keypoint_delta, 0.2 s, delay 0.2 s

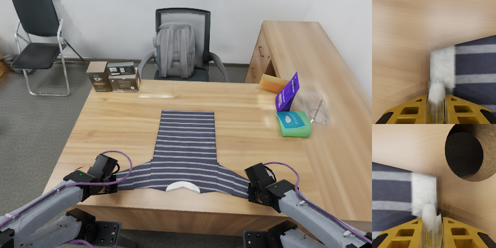R 290 800 226, 18 94 29, 95 -10 -28, 12. L -318 800 265, -12 94 33, 99 9 12, 11. Camera 818, 0 81 58, 100 0 0

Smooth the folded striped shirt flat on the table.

R500499500511499496489502502 L500500500489499498512501501
